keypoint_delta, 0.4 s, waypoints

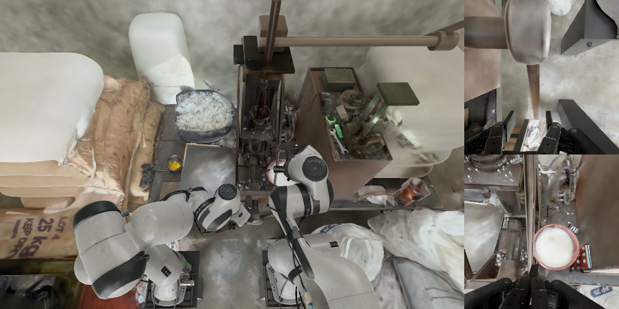R 226 878 493, 0 87 49, 100 0 1, 1. L 7 1141 359, 6 100 2, 2 2 -100, 48. Camera 1266, 0 84 54, 100 0 0

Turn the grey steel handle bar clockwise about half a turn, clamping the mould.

R500500500504500500495500500 L483569502520495488524499497
